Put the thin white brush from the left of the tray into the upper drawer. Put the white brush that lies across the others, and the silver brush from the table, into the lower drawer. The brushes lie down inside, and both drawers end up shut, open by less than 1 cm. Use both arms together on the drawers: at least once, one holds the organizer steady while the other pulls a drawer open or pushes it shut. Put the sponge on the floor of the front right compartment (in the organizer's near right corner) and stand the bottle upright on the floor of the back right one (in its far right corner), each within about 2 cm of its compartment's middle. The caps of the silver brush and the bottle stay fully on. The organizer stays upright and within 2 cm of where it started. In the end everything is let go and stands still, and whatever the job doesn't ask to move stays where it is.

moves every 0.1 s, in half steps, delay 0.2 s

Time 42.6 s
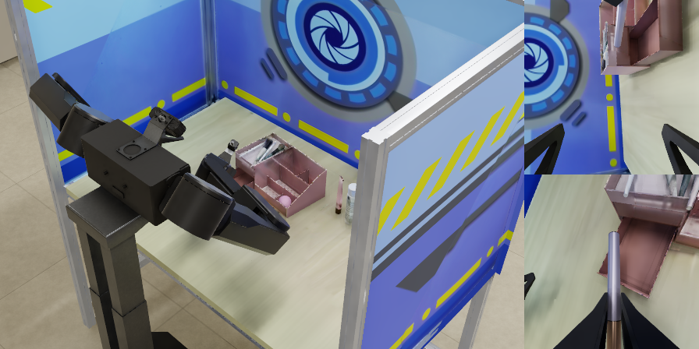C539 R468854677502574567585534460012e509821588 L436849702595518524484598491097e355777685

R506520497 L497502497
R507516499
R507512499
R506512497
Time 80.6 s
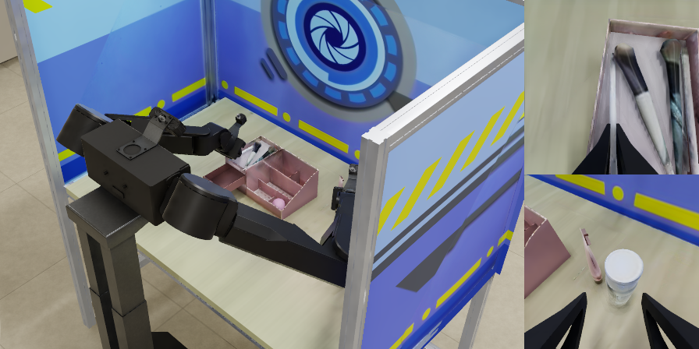C539 R568853652513557581599501483054e549797540 L482855706537580548579500438005e392806683

R517524517 L489472486501502499495
R514518517 L488464481
R508510509 L484452477507504496495
R506504503 L472448479510504496495
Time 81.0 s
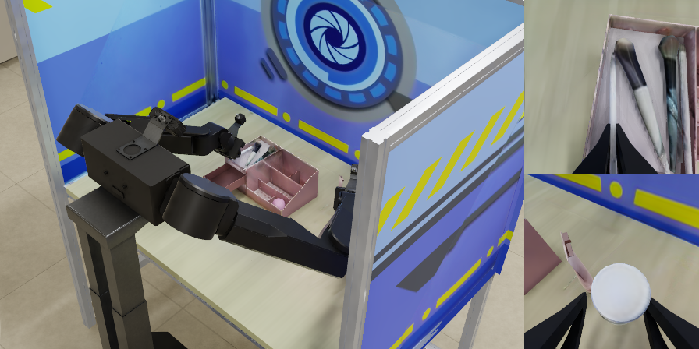C539 R570857656514558581599501483054e548799548 L482853704537581546580498439005e392806683

R506500497499500499484 L468458467507512496495
R506500497499500499484 L467470459506518497495
R504498499500500500484 L455484449503524500495
R501500499500500500493 L445496439501530504495
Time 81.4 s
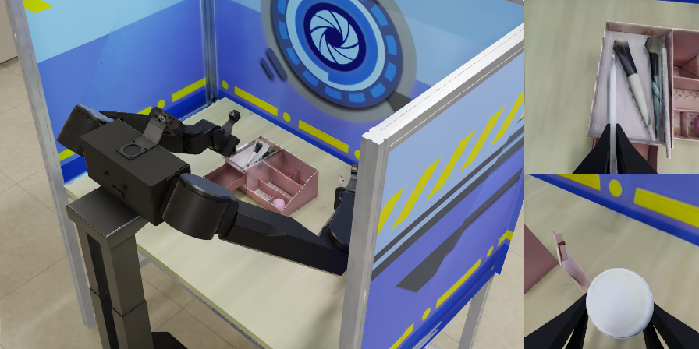C539 R570858657514558580598500483039e547799549 L477846698541578547577498436005e386803684

R501500499500500500493 L453498451501526504495
R503486494500500500494 L455494452500526503495
R506474492500500500504 L452494444499528501495
R503466494 L446498446498526504495
